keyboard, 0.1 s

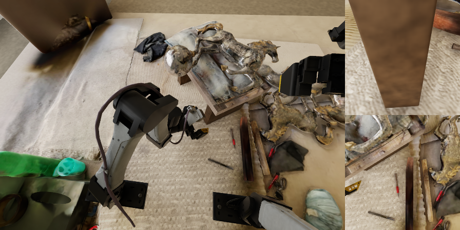R 284 259 181, 4 90 44, 99 1 -11, 94. L 104 614 258, 87 36 34, 36 0 -93, 94. Camera 696, -4 90 42, 100 5 0

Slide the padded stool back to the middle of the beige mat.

L> d7 f2 w3 l1
